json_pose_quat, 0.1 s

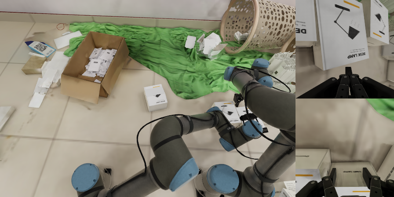R 457 -579 67, -27 -3 -96, 12 -99 0, 61. L 264 -601 77, 26 -55 -80, 1 -82 57, 0. Camera -105 25 1048, 53 1 -85, 1 -100 0
{"right": {"position": [0.457, -0.579, 0.067], "rotation": [0.006, 0.989, 0.061, -0.136], "gripper": 0.061}, "left": {"position": [0.264, -0.601, 0.077], "rotation": [0.295, 0.947, 0.042, 0.124], "gripper": 0.000}}

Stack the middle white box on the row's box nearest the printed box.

{"right": {"position": [0.453, -0.579, 0.065], "rotation": [0.006, 0.989, 0.062, -0.136], "gripper": 0.060}, "left": {"position": [0.268, -0.600, 0.072], "rotation": [0.292, 0.948, 0.041, 0.122]}}
